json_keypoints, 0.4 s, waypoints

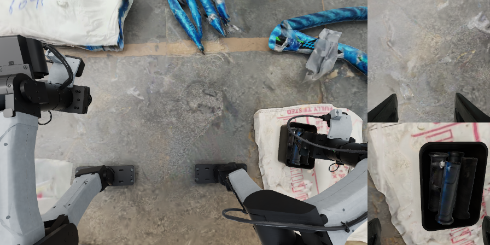R 123 -454 175, 15 -14 -98, -12 -98 13, 89. L 250 242 171, 17 -3 -98, -14 -99 0, 53. Camera 150 7 714, 6 -11 -99, 0 -99 11
{"right": {"points": [104.7, -436.8, 292.5, 129.4, -400.2, 168.3, 116.1, -507.7, 182.0]}, "left": {"points": [229.6, 245.0, 288.9, 245.3, 206.0, 170.8, 255.5, 277.8, 170.7]}}

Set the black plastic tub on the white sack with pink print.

{"done": true}
